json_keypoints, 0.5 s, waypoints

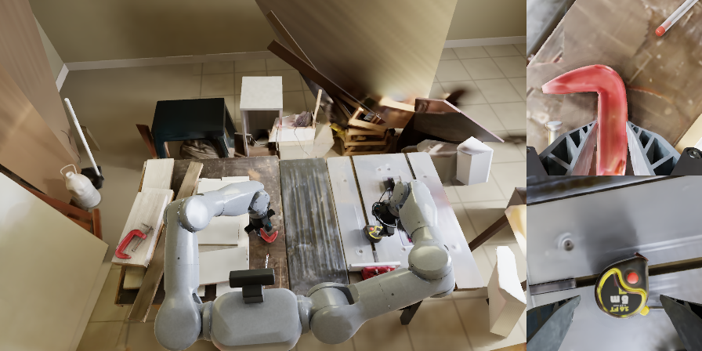R 357 -494 88, 2 17 -99, 98 -17 -1, 68. L 403 -31 13, -13 -10 -99, -58 81 0, 25. Camera -184 -30 1271, 57 -2 -82, -6 -100 -2
{"right": {"points": [353.7, -514.7, 206.2, 313.3, -486.5, 88.3, 399.8, -501.8, 87.7]}, "left": {"points": [418.7, -18.4, 131.5, 389.5, -12.5, 13.1, 415.5, -48.7, 13.3]}}

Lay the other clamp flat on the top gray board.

{"right": {"points": [335.0, -407.1, 206.7, 327.0, -381.5, 89.3, 346.8, -383.9, 89.2]}, "left": {"points": [412.5, -21.9, 171.0, 388.2, -22.9, 52.7, 404.5, -45.7, 52.9]}}
